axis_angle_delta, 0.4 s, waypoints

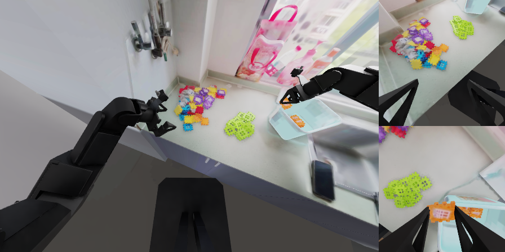R 585 -444 156, 25 14 -96, 35 -94 -4, 47. L 470 108 163, 34 -63 -70, -89 -47 -1, 99. Base. Camera 218 23 531, 51 0 -86, 1 -100 1

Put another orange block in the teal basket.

right position: -1.3 -15.1 -0.6; rotation: -0.04 -0.86 -0.51 9.2; gripper: 4.2
left position: 0.0 0.0 0.0; rotation: -0.51 -0.71 -0.48 0.2
base: 0.0 0.0 0.0
